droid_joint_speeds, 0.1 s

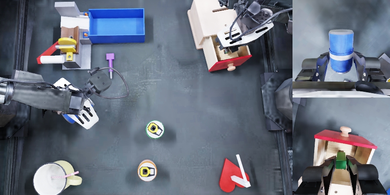R joints -39 -12 42 1 57 29, 158 -259 93, 1 3 -100, -37 93 2, 18. L joints -4 1 41 8 53 -50, -4 205 47, 12 7 -99, 76 64 14, 51. Camera -108 3 744, 18 0 -98, -2 -100 0

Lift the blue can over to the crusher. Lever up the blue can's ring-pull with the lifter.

[0.00, -0.28, -0.06, -0.01, 0.18, 0.02, 1.00, -0.46, -0.05, 0.05, 0.74, -0.03, -1.10, 0.84]
